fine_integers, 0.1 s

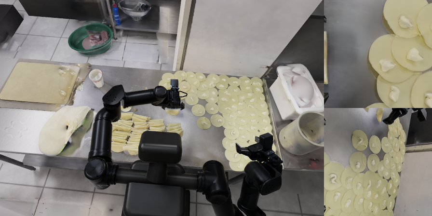R 251 -428 168, 75 32 -58, 39 -92 -1, 107. L 477 -55 25, 15 1 -99, 6 -100 0, 98. Camera -118 -15 1148, 47 2 -88, 8 -100 2
25102,-42781,16837,-25854,-5115,-13206,10660,47749,-5471,2463,-31305,-883,-2379,9762

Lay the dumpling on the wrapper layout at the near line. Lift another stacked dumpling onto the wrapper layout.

25102,-42781,16837,-25854,-5115,-13206,10660,47836,-5487,2687,-31292,-898,-2422,9766
